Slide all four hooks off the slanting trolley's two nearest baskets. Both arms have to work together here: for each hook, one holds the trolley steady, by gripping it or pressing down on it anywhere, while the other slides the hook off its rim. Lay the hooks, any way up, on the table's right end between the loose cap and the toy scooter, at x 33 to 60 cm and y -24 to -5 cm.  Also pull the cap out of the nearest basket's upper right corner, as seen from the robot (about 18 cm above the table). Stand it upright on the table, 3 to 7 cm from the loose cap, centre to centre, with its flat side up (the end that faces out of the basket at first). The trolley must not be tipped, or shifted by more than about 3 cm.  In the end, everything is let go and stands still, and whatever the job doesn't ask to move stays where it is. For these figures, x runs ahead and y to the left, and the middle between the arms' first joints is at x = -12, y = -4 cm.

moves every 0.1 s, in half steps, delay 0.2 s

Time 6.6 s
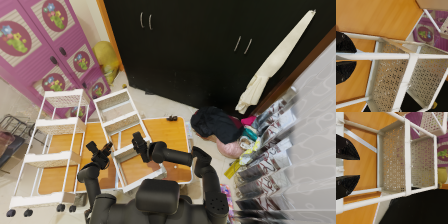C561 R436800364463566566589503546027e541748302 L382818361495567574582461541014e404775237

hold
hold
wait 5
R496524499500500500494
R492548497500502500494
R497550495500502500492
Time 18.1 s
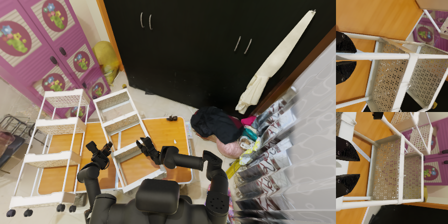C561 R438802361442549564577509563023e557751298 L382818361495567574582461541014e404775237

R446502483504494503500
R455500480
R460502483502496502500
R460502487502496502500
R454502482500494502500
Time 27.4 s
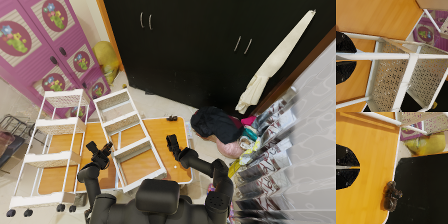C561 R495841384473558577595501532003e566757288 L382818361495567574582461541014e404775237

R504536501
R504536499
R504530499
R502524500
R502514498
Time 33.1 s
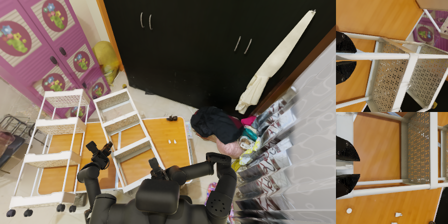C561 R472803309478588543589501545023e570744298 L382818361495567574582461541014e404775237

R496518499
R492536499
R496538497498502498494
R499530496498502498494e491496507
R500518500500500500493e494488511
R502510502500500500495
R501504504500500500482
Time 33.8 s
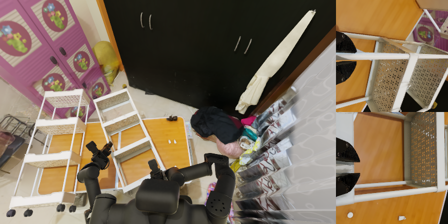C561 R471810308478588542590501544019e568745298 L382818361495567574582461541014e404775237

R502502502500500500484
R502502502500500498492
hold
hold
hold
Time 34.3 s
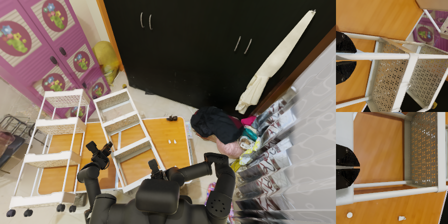C561 R471810308478588542590501544003e568744298 L382818361495567574582461541014e404775237

R506502491
R511502484
R515502472
R515502468e508494501
R512490474e505484509
R511478484
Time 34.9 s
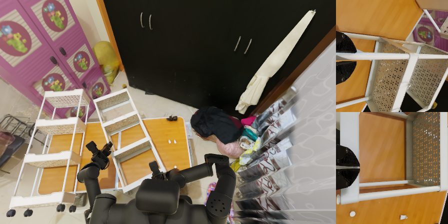C561 R473810305478588543590501544003e569744298 L382818361495567574582461541014e404775237

R511460506
R517452521
R511466522
R502486511e502480512
Re496486510
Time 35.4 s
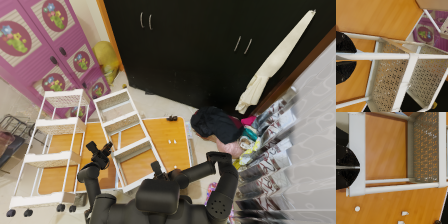C561 R476804304479588542589500545003e572740300 L382818361495567574582461541014e404775237

hold
hold
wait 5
R514500527502502500498
R528500553502504500498
R525500547
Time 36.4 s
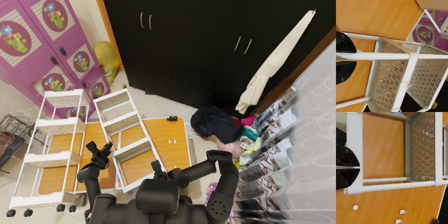C561 R476803305478588542589501545003e573737301 L382818361495567574582461541014e404775237

R522498548502504500498
R527500557502504502498e526456504
R526498551504506501498e517460509
R527498547
R529502556500502498498
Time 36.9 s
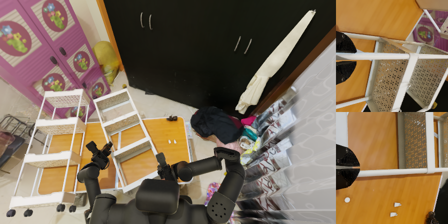C561 R482803317478587544591501542003e579730301 L382818361495567574582461541014e404775237

R526498549502506498498
R524498549504506501498
R527502557
R524500549
R524506549502506498498
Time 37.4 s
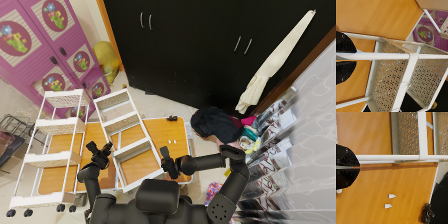C561 R488803328479587544592501540003e583724301 L382818361495567574582461541014e404775237

R527516555
R525510545
R523516542502504500498
R526528549502504500498
R526524539
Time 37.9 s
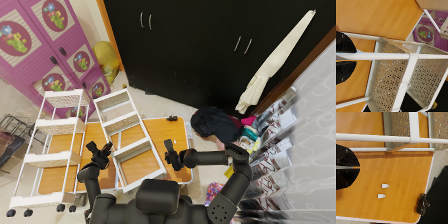C561 R493805340481587546593501538003e585721300 L382818361495567574582461541014e404775237

R521532532
R522544540500502500498
R521534530
R518538523500504500498
R515552531
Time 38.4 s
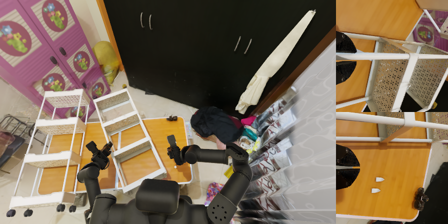C561 R498813350482586547594501535003e585722300 L382818361495567574582461541014e404775237

R519542521
R517540521
R517552531502502500497
R516540523
R517542519
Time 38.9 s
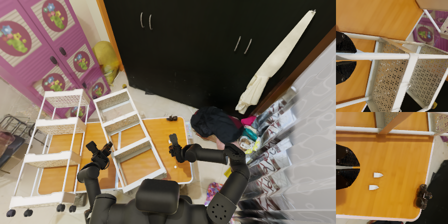C561 R501823357481586548594501534003e583726300 L382818361495567574582461541014e404775237

R515552531500502500497
R518542523
R517542521
R517552531500502500497
R519540521
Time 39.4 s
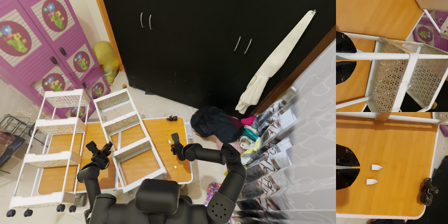C561 R504833363482586549595501533003e579730301 L382818361495567574582461541014e404775237

R514544516
R511552520502502500497
R514544512
R510540504
R503538505
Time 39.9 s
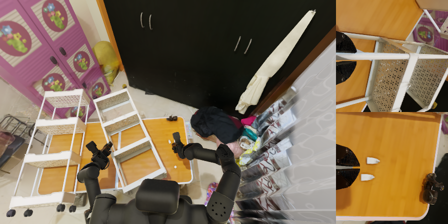C561 R507844369483585549595501531003e574735301 L382818361495567574582461541014e404775237

R506538501
R506530501
R504524501
R502514500
R502514498
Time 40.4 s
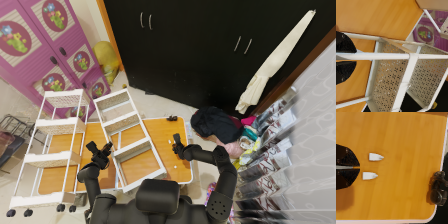C561 R508852370483585550595501531003e570739301 L382818361495567574582461541014e404775237

R502514500
R504514499
R504514499
R502512500
R500510498500500498515
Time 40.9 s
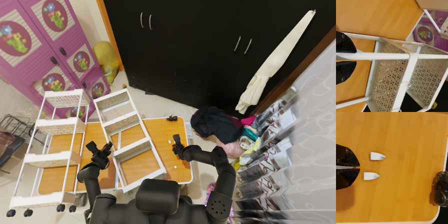C561 R508855370483585550595501531003e568741301 L382818361495567574582461541014e404775237

R502508500500500498515
R502506498500500500512
R504504499500500500505
R502502498
R504502501
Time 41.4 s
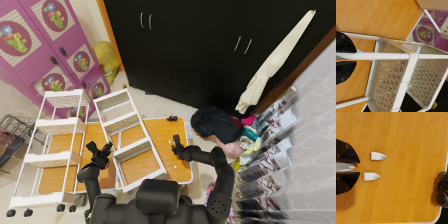C561 R508857370484585550595501530016e568742301 L382818361495567574582461541014e404775237

R504502501
R504502501
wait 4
R497454493498500500506
R492410489498498500506
R472384487500496502505
R462388473498496500500
R457392465496494499500
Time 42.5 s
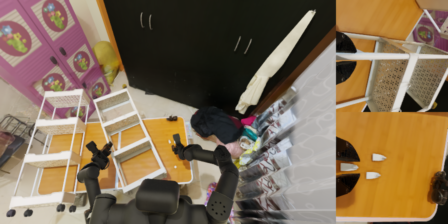C561 R508847367485586548595500531022e573736301 L382818361495567574582461541014e404775237

R457392465496494501500
R457392465498494502500
R457394465498494500500
R451402455496494499500
R444410448496494499500
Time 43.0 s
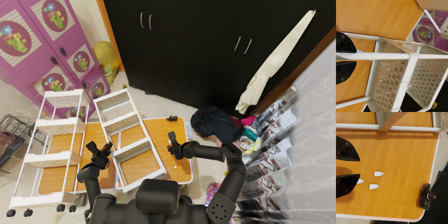C561 R499821357485589543594500534023e579725303 L382818361495567574582461541014e404775237

R444438446496494499500
R446458448e483506507
R459474457e485512506
R454486450496496501500
R452492445496496501500
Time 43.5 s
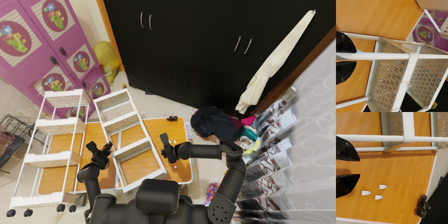C561 R488805344485590540593499537023e577720306 L382818361495567574582461541014e404775237

R465494464
R466498462498498500500
R459496455498498500500
R462498459
R468500462496498499500
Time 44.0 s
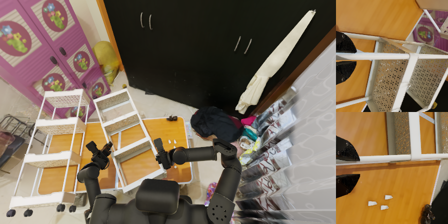C561 R479804334485591538592499539023e571723308 L382818361495567574582461541014e404775237

R459498453
R466498462e467494515
R468500460498496502500e467488515
R463498455498496498500
R468498460
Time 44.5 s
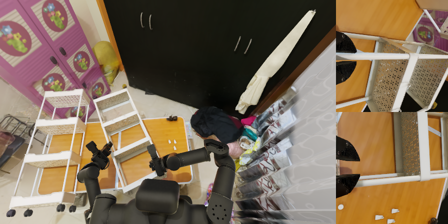C561 R470804324484592536592501540023e563726310 L382818361495567574582461541014e404775237

R468500462
R461500453498498500500
R468500460e460488512
R470500463496498499500e455482513
R462498457
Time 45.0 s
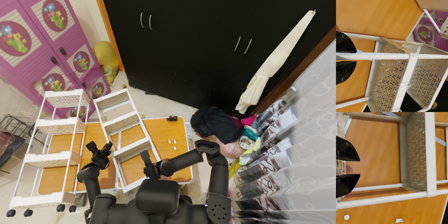C561 R461804314484593534591501542023e553728312 L382818361495567574582461541014e404775237

R470500463
R473500465498496500500
R471500467e457492505
R468500462496498499500e453490504
R485498481
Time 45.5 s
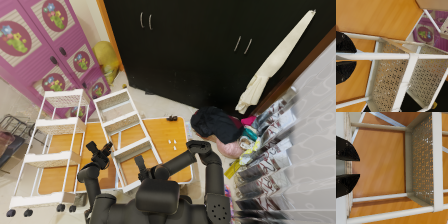C561 R454804305484593532590500543023e544727313 L382818361495567574582461541014e404775237

R486498488
R485498483
R483500479
R488500484e477486502
R490500488e479482505
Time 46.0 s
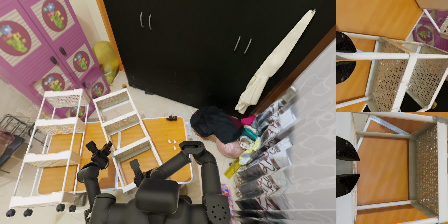C561 R449803299484594531590500544023e536727313 L382818361495567574582461541014e404775237

R491498492500498500500
R493500491
R493500491
R490498488
R491498490
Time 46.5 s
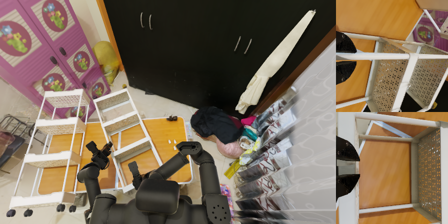C561 R447804296484594531590500544023e533727313 L382818361495567574582461541014e404775237

R495498495
hold
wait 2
R494516499
R488534498
R493536495498500498494
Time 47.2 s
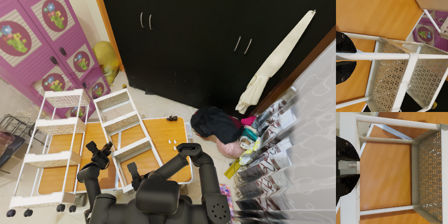C561 R446804295484594531590501544023e533731311 L382818361495567574582461541014e404775237

R499528496498500500494
R498516498500500500493
R502512498500500500495
R500506498500500500482
R502502500498500500484
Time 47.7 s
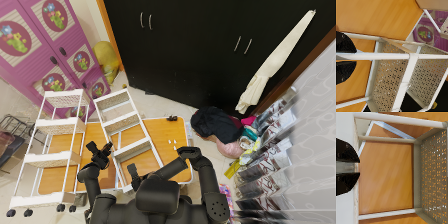C561 R444810295484594531590501544017e533738308 L382818361495567574582461541014e404775237

R502500500498500500492
hold
hold
hold
R505500493
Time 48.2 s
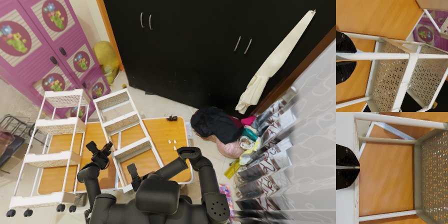C561 R444811295484594530590501545003e533738308 L382818361495567574582461541014e404775237

R511500484
R513502472
R514502466e496496501
R509488473e493486507
R505476483
R508462503
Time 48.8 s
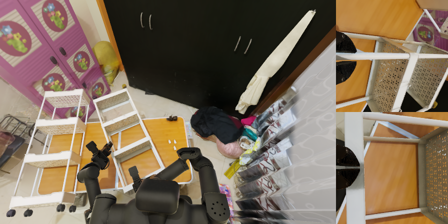C561 R447811290485594530590501544003e534738308 L382818361495567574582461541014e404775237

R511452518
R507468517
R499488506e497482508
R496498497e491486505
R496498499
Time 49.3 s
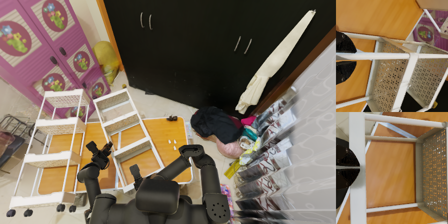C561 R450803292485594530590501544003e536734311 L382818361495567574582461541014e404775237

R496498497
R497500495
R496500497
hold
hold
hold
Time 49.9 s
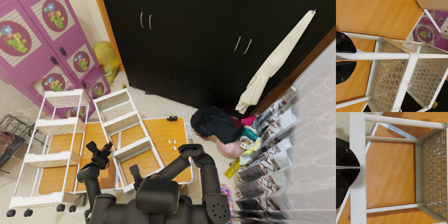C561 R450803292484594530590501544003e536732311 L382818361495567574582461541014e404775237

R516500525502502500498
R532500552
R527500543
R525496545504502501498e524460514
R530498552504502501498e534452514
R529498547506504499498
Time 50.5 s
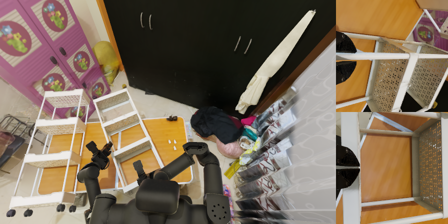C561 R454803298484594531590501544003e542729313 L382818361495567574582461541014e404775237

R527498543
R534500552502502500498
R527498545
R525498545504502501498e526468504
R532500554e534462504
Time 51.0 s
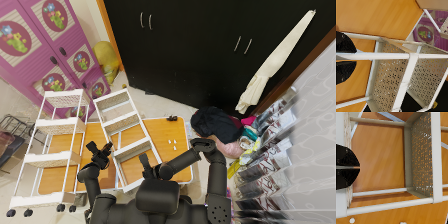C561 R461803310484593534591500542003e550721314 L382818361495567574582461541014e404775237

R531498546504504499498
R529498545
R532500552502502500498
R529500545
R527500543504504501498
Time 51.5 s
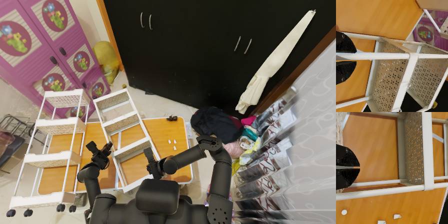C561 R467803321483592535591501541003e557715315 L382818361495567574582461541014e404775237

R534500554
R529498545
R527498545504504501498
R532500552
R531500546
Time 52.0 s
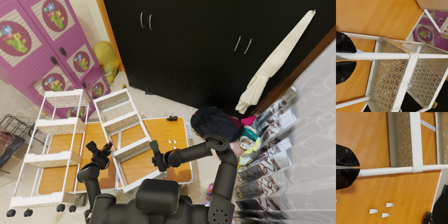C561 R474803332483591538592500540003e564712313 L382818361495567574582461541014e404775237

R529498545504504499498
R534502552
R529500545
R527506545504504501498
R532516552
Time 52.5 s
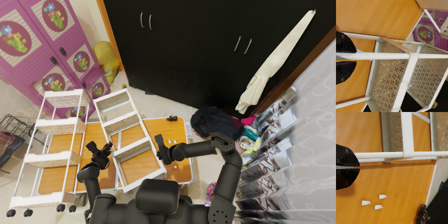C561 R481803343484590539592500538003e569709312 L382818361495567574582461541014e404775237

R530512541
R526520539504504501498
R527534545506504503498
R527530531
R522536524
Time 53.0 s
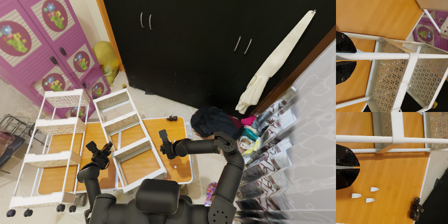C561 R486807354482589542593501537003e571709311 L382818361495567574582461541014e404775237

R519550530502502500498
R519540521
R514544514502504500498
R511556520
R513548508
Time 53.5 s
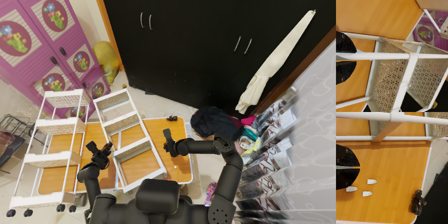C561 R491817361483588545594500535003e571714310 L382818361495567574582461541014e404775237

R513546510502504500498
R511556520
R513548508
R512546512502502498498
R509556520506502501498e485544491
